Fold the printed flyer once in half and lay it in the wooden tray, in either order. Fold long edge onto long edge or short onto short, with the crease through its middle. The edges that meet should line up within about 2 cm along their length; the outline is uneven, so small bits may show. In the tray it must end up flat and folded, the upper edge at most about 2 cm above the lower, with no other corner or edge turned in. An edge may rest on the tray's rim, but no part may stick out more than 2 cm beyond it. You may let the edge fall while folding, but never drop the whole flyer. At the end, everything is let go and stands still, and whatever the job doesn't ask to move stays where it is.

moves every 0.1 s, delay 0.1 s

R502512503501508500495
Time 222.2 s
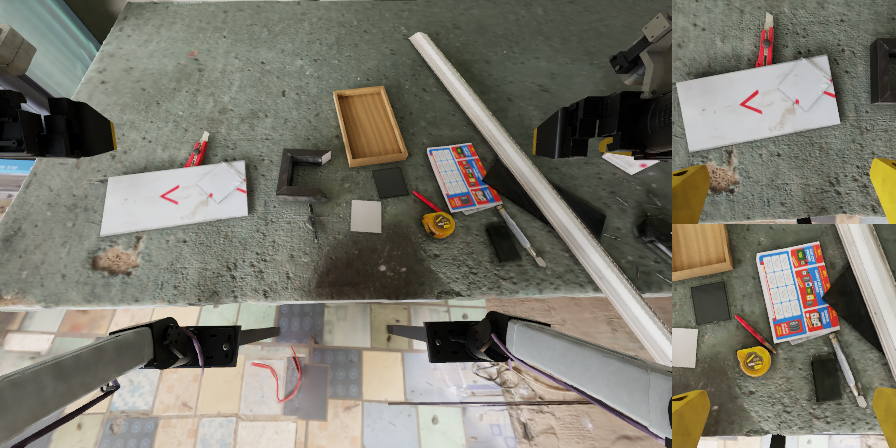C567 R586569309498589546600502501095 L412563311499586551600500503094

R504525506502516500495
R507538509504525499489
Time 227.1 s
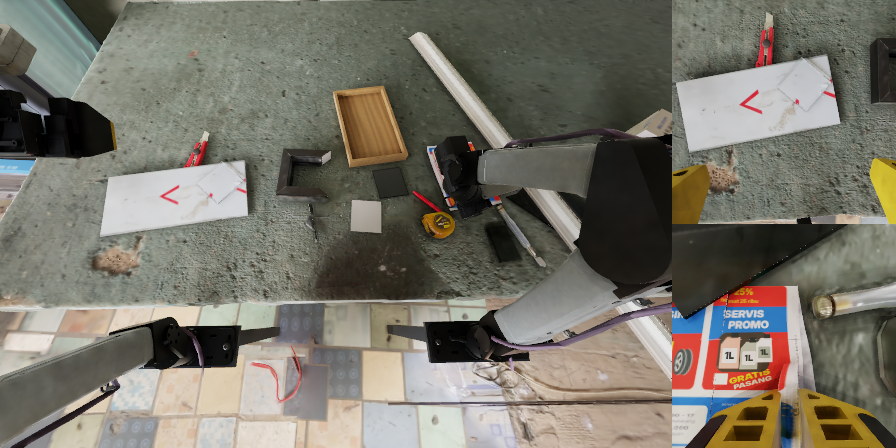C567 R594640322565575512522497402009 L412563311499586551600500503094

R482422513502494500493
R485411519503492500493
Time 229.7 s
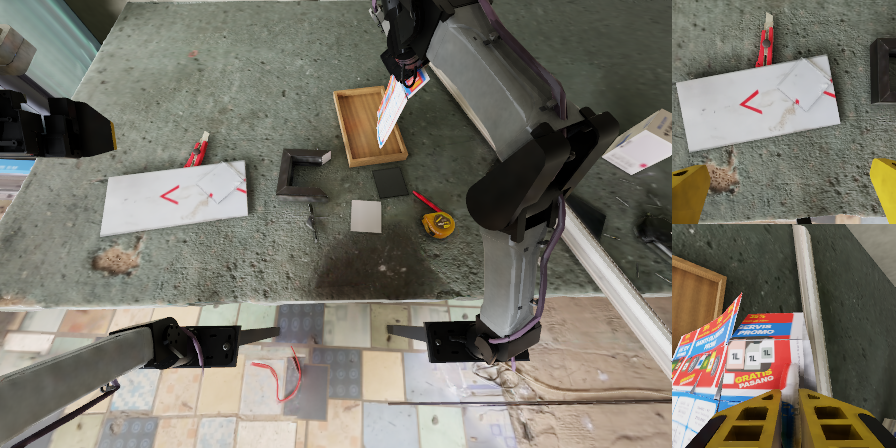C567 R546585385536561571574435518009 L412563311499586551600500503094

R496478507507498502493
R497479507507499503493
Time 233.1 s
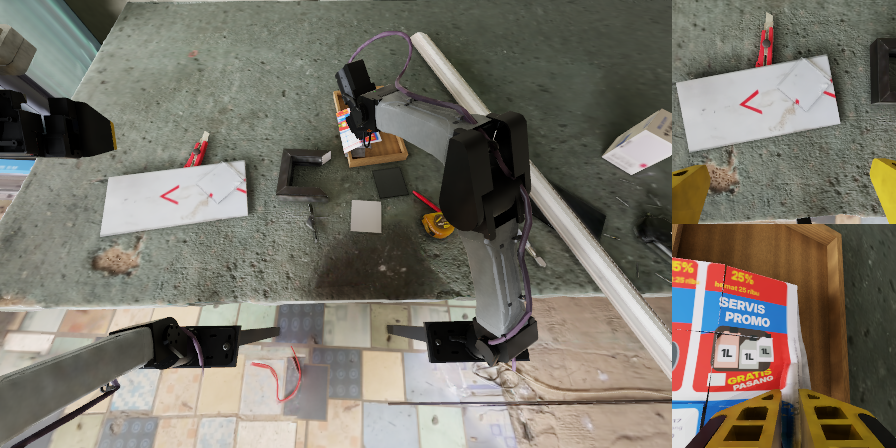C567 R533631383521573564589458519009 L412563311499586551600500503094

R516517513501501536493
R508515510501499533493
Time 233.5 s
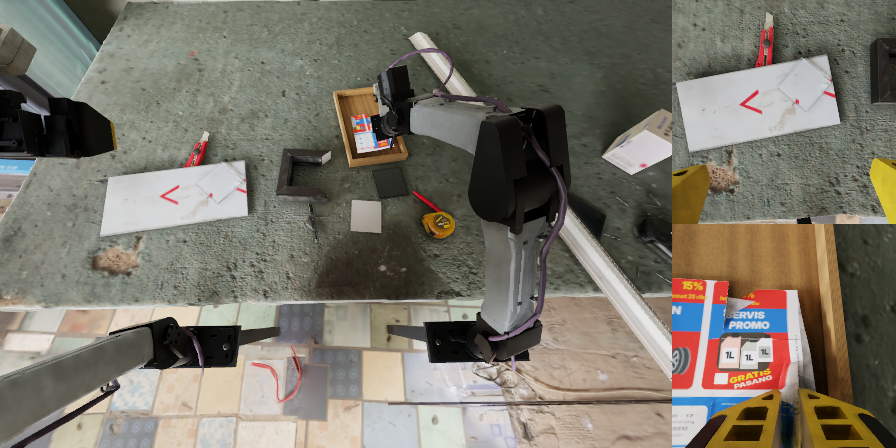C567 R541638386500578563598487516009 L412563311499586551600500503094

R500503505501498515493
R500503503500499508493
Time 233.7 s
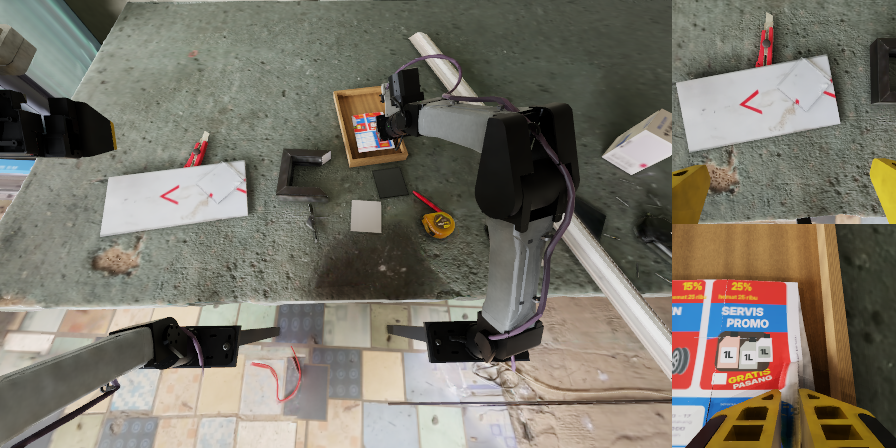C567 R541638387492576564599496517009 L412563311499586551600500503094

R500505500499499505493
R500506498499500503493
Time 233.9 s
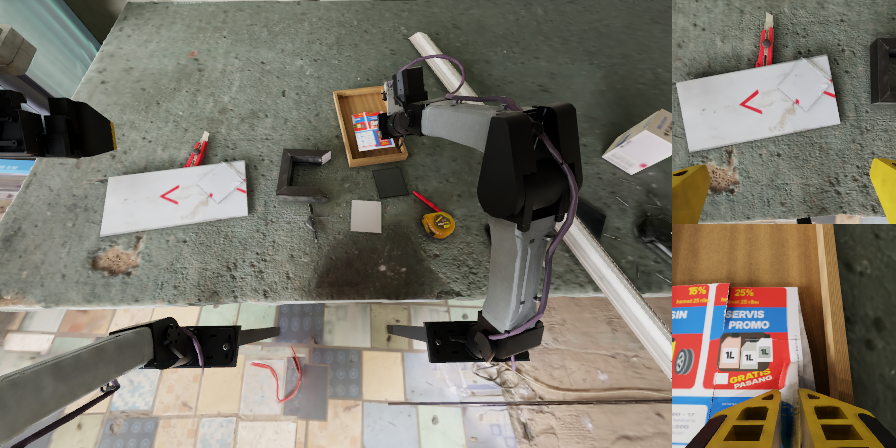C567 R540637387491576564599498517009 L412563311499586551600500503094

R501505498
R501506498
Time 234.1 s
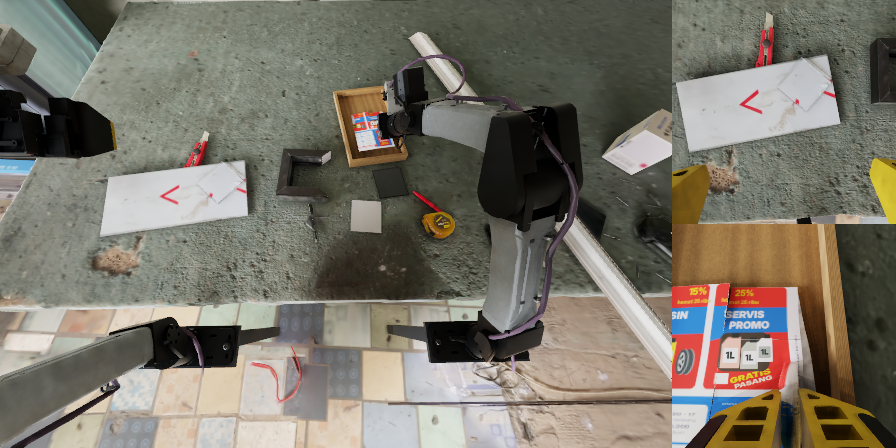C567 R540637388490576565598499517009 L412563311499586551600500503094

R502505498
R502505498
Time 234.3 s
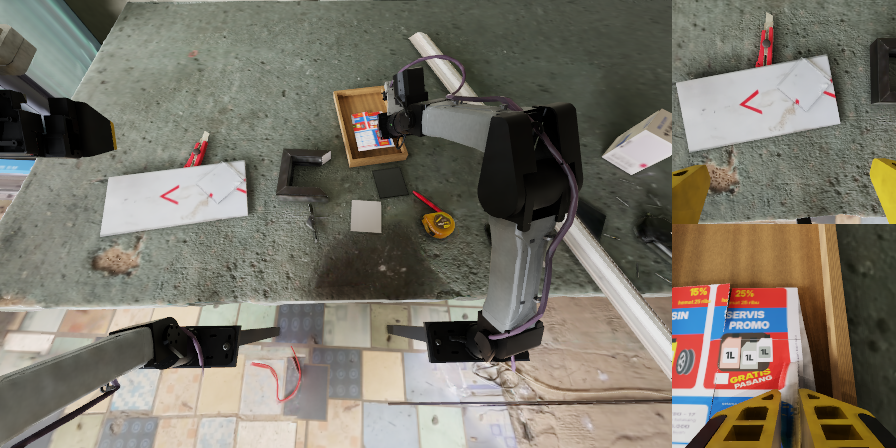C567 R540637388489575565598499517009 L412563311499586551600500503094

R502505497
R503505497
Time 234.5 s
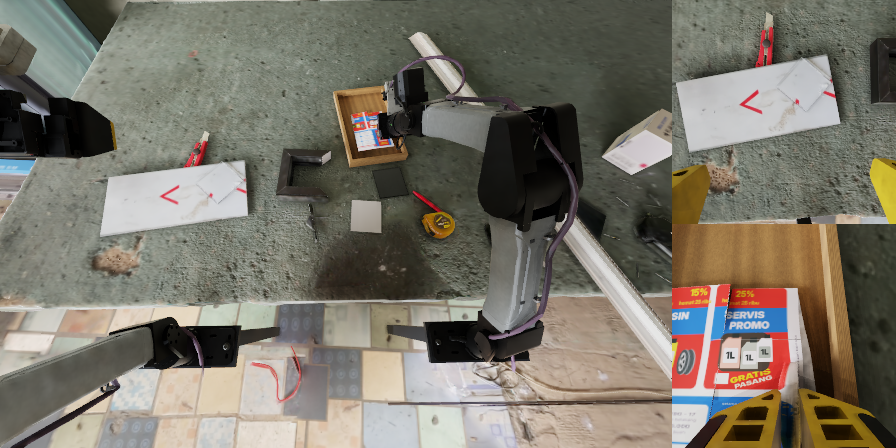C567 R540637388489575565599500517009 L412563311499586551600500503094

R503505497
R503505497
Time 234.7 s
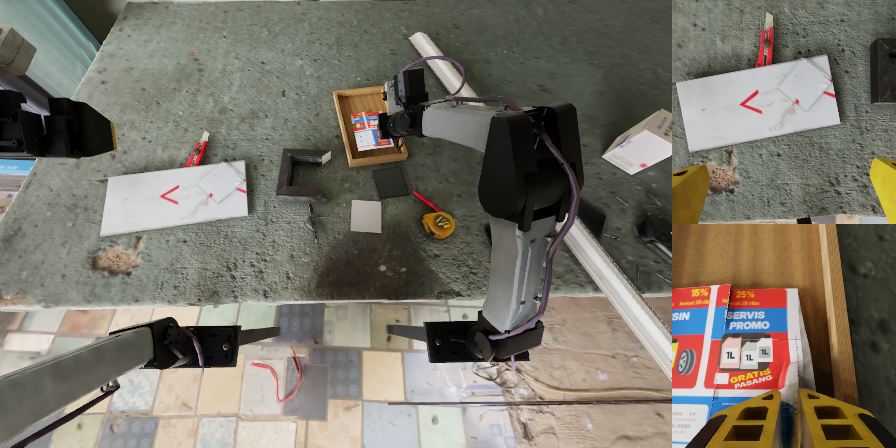C567 R540637388488575565599500517009 L412563311499586551600500503094

R502505497
R502505497
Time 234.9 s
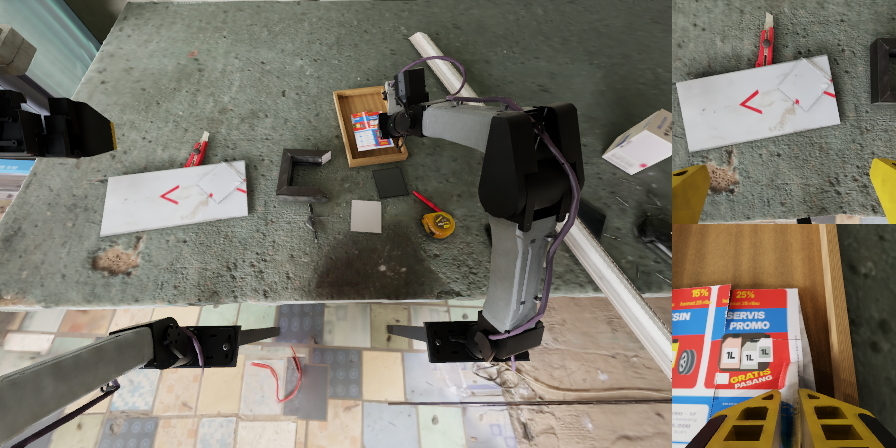C567 R540637388488575565598501517009 L412563311499586551600500503094

R502505497
R502505497498500499514
R502505497498500499513
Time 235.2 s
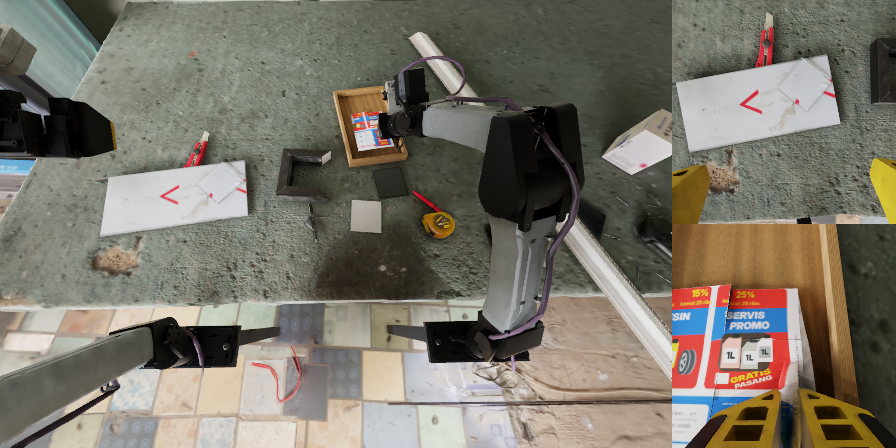C567 R540637388488575565598501517010 L412563311499586551600500503094

R502505498498500499510
R504506498498501498500
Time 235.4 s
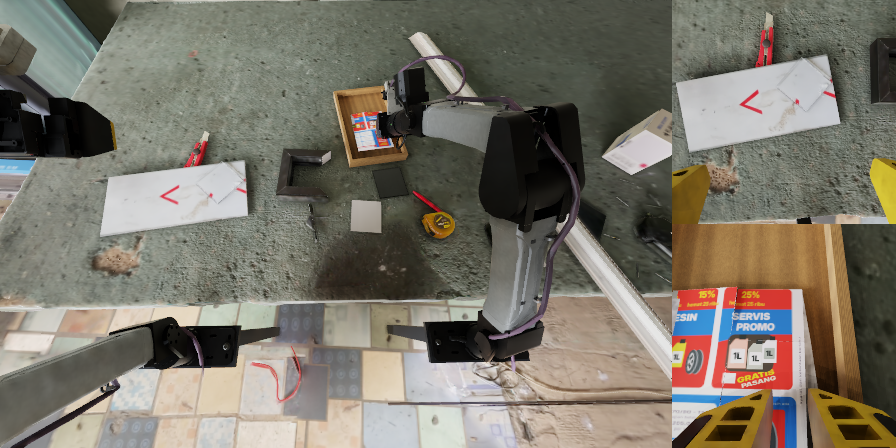C567 R539637388487575565598502518020 L412563311499586551600500503094

R504506498498501498500
R504506498498501498500
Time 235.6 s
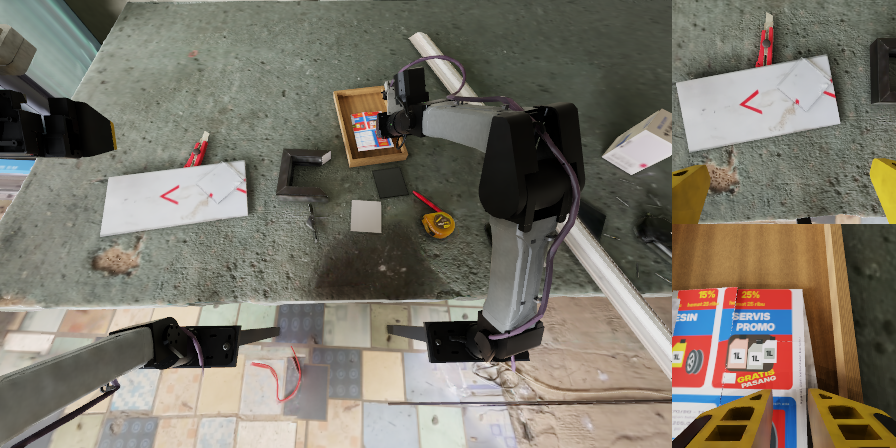C567 R539637388487575565598502518020 L412563311499586551600500503094

R505492496498501498500
R505477494
R506460487498501498508
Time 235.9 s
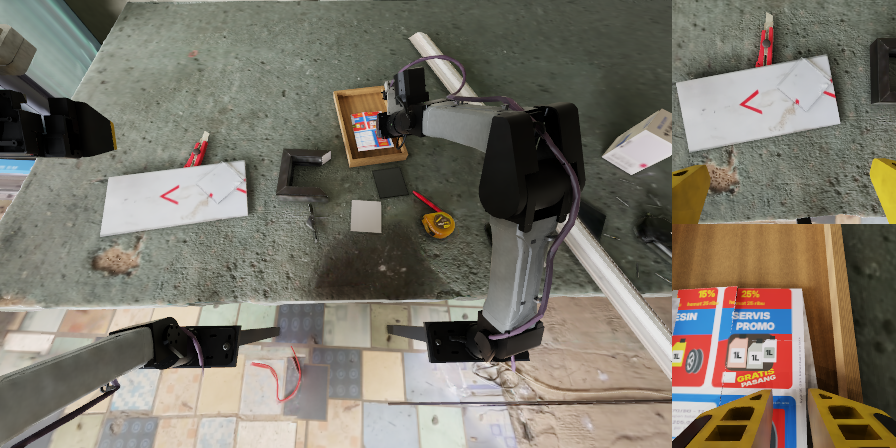C567 R540637386488577563598501518020 L412563311499586551600500503094

R505443485501500499508
R502431484504500501511
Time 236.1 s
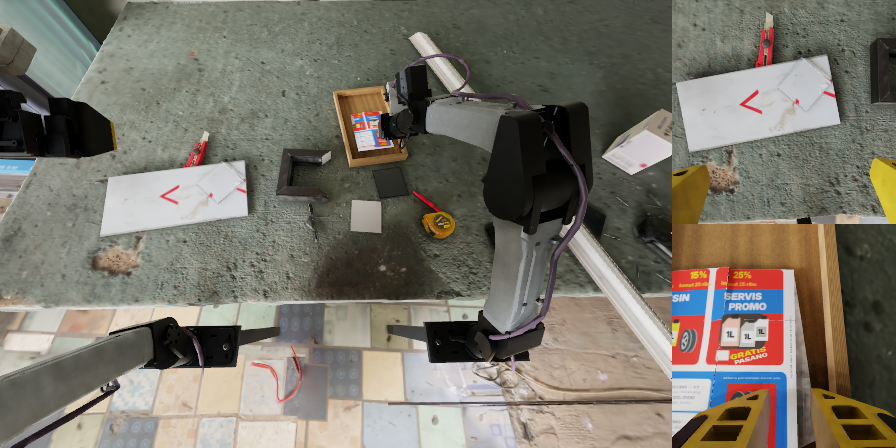C567 R543634382491581559599499516027 L412563311499586551600500503094

R497424484507499502507
R493430484508498503510
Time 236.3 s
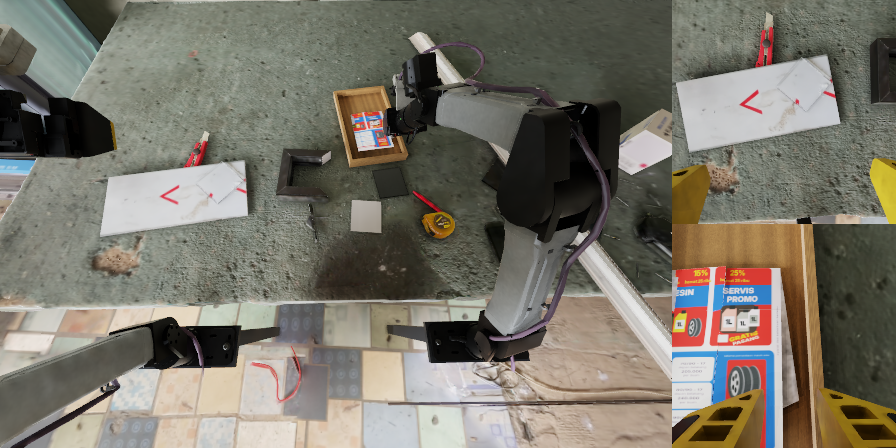C567 R544625379492580559599499515034 L412563311499586551600500503094

R492441484507498503507
R491460490506498503500
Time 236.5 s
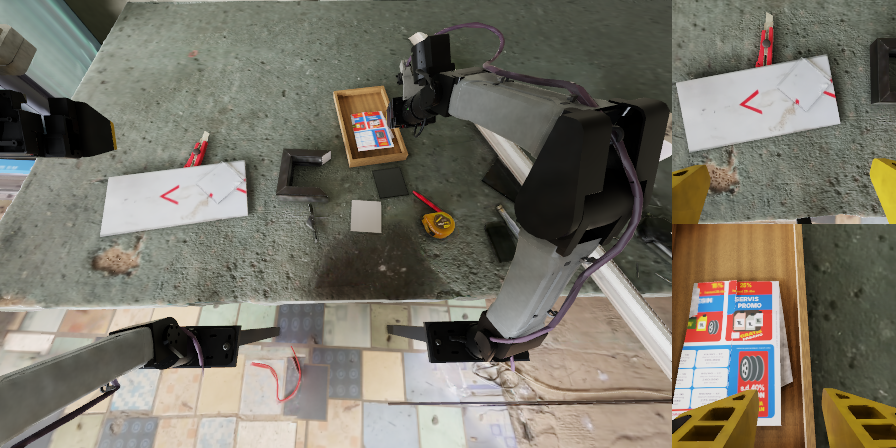C567 R545616376492579560599499515040 L412563311499586551600500503094

R490473497505498503500
R488480503506498503500
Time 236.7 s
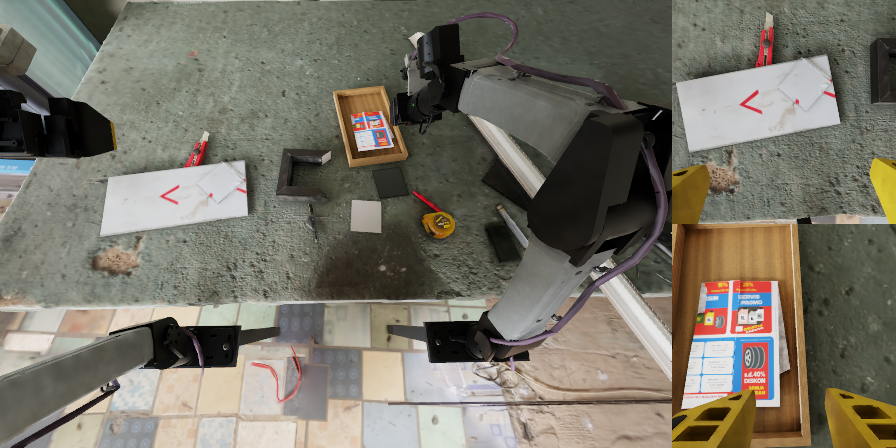C567 R546614374492580560599499515040 L412563311499586551600500503094

R488481505506497503500
R487480507508497503500
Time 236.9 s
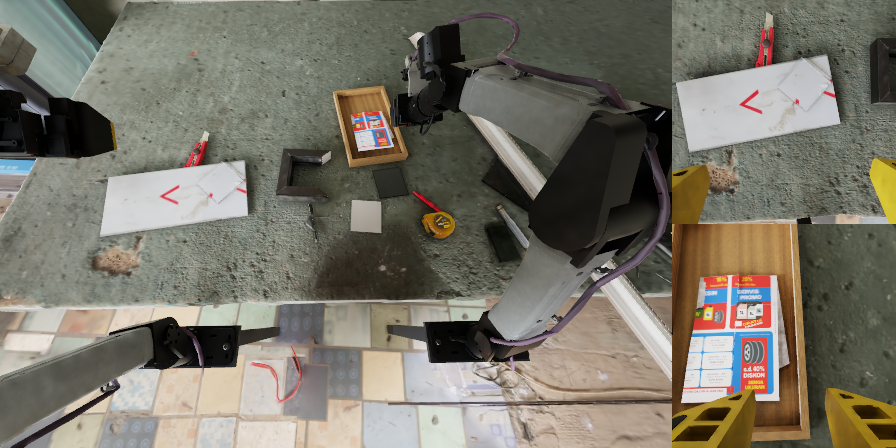C567 R546615373493581558599498515040 L412563311499586551600500503094

R487479508508497503500
R487479509508498503500
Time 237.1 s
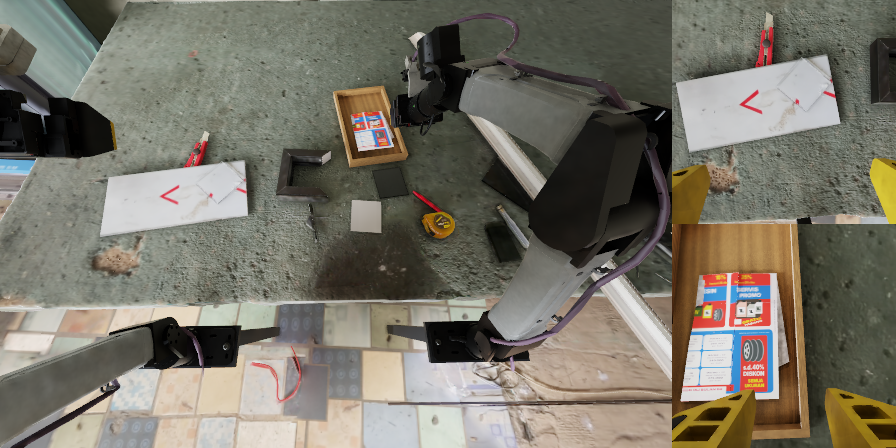C567 R546615373492581559599498515040 L412563311499586551600500503094

R489480508507498503500
R491483507506498503500
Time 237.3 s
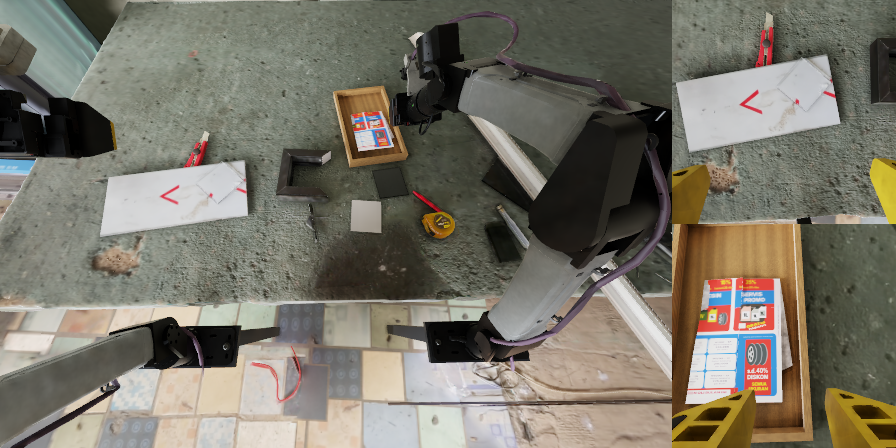C567 R544613374491579561599499516040 L412563311499586551600500503094

R495487506505499502500
R497491504503499502500
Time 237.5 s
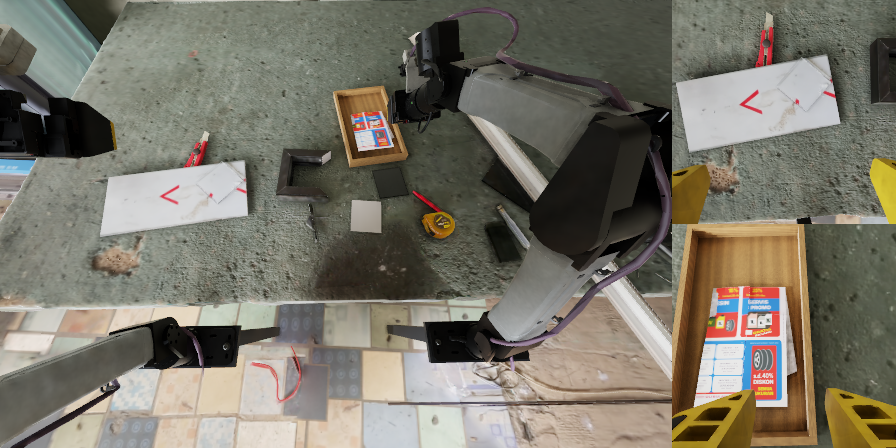C567 R544611375490577563599499516040 L412563311499586551600500503094

R498495503
R499498501
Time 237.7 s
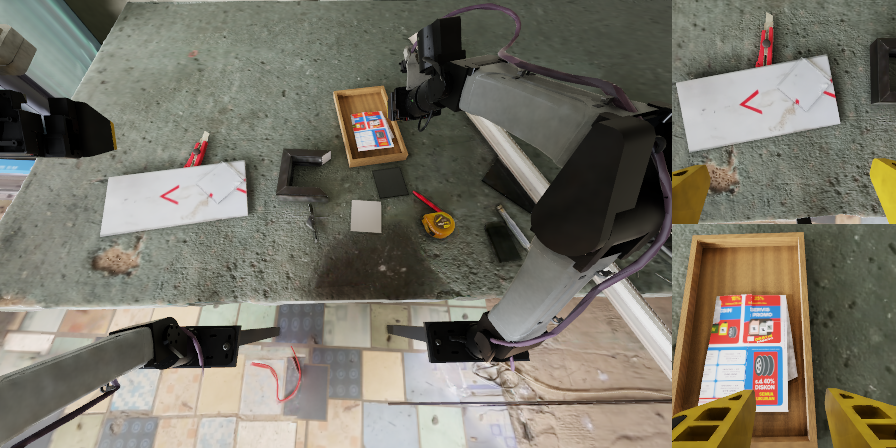C567 R543610375490576564599500516040 L412563311499586551600500503094

hold
R501503499
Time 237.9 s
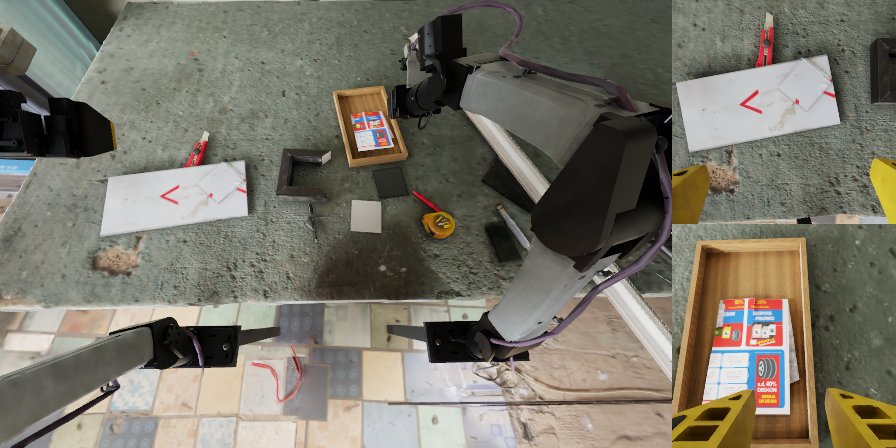C567 R543609376489576564599500517040 L412563311499586551600500503094

R501503499
R501503499
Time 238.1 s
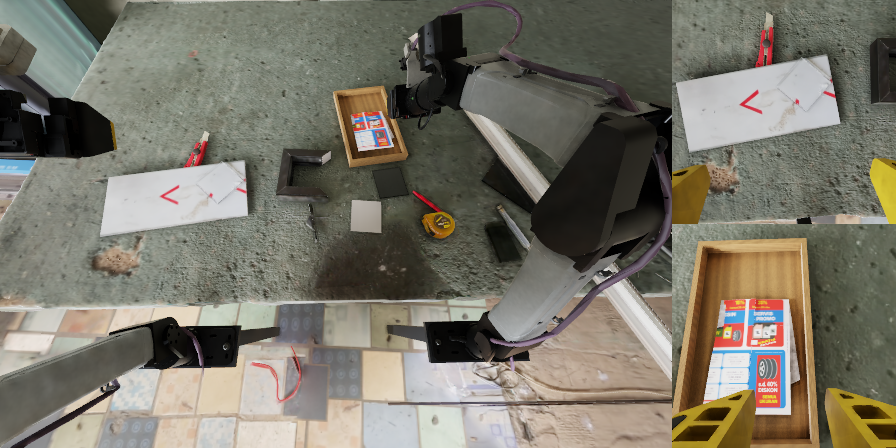C567 R543609376489576564599500517040 L412563311499586551600500503094

R501503499
R501503499
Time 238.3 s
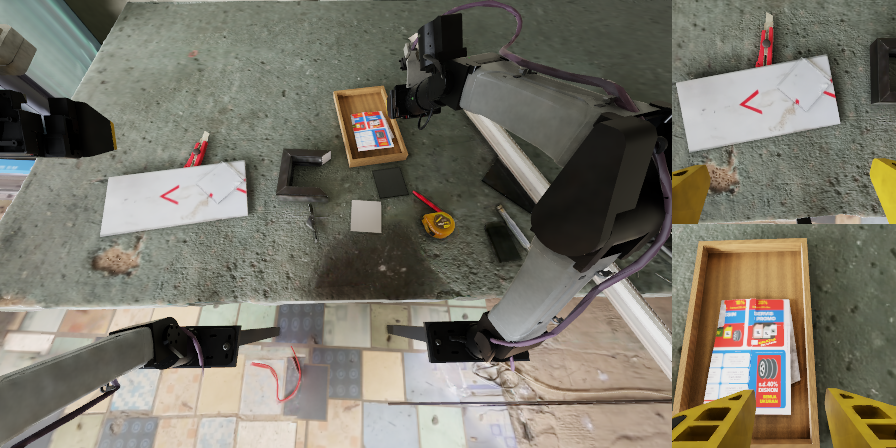C567 R543609376489576564599500517040 L412563311499586551600500503094

R501503499
R501503499
